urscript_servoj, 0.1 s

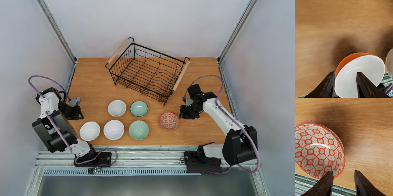R joints 15 74 52 -60 -16 15, 210 -202 103, 4 30 -95, 1 -95 -30, 27. L joints 34 87 63 -75 15 35, 206 387 108, 1 -31 -95, -1 -95 31, 28. Camera -162 6 962, 50 -1 -86, -1 -100 0
servoj([0.2613, 1.2985, 0.9050, -1.0472, -0.2807, 0.2645]) # right
rq_move(181) # right
servoj([0.5870, 1.5227, 1.0941, -1.3065, 0.2698, 0.6052]) # left
rq_move(178) # left

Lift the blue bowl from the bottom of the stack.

servoj([0.2503, 1.3275, 0.9262, -1.0821, -0.3012, 0.2544]) # right
rq_move(178) # right
